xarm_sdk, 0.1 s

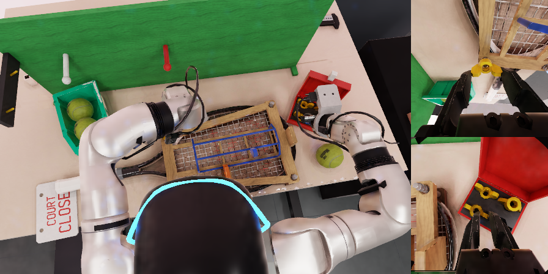R 298 -322 39, 55 1 -84, 0 -100 0, 15. L 281 71 80, -2 24 -97, -98 -21 -3, 45. Camera 59 -4 692, 31 -4 -95, -11 -99 0
right.set_servo_cartesian([297.5, -322.1, 39.3, -179.8, -33.3, 0.1])
right.set_gripper_position(161)
left.set_servo_cartesian([280.9, 70.7, 79.6, -177.9, 13.6, -77.3])
left.set_gripper_position(471)

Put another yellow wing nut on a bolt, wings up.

right.set_servo_cartesian([295.4, -320.8, 36.4, -179.6, -32.7, 0.0])
right.set_gripper_position(0)
left.set_servo_cartesian([279.1, 75.2, 76.7, -178.4, 11.2, -77.4])
left.set_gripper_position(0)
